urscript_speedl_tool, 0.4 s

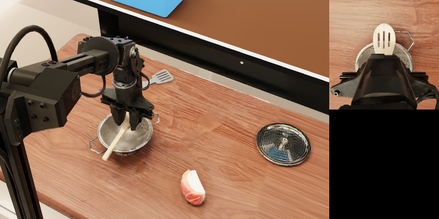R -64 588 523, 1 100 2, 91 0 -41, 23. Camera 642, 0 73 68, 100 0 0

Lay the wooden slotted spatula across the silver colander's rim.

speedl(in_tool([0.002, 0.001, -0.005, 0.00, 0.02, 0.00]), a=5)
rq_move(168)
